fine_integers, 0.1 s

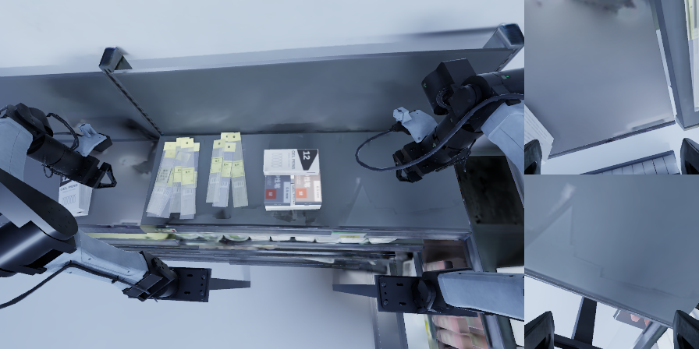R 252 -271 165, 0 1 -100, 42 -91 0, 72. L 251 509 115, 0 -2 -100, -31 -95 2, 87. Camera 11 -2 710, 38 11 -92, 4 -99 -10
25218,-27102,16515,-30619,-6793,-19,7228,25124,50905,11519,30828,-4923,79,8739

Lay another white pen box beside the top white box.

25240,-27083,16497,-30614,-6777,0,7338,25000,59527,10020,31174,-1934,-169,9521
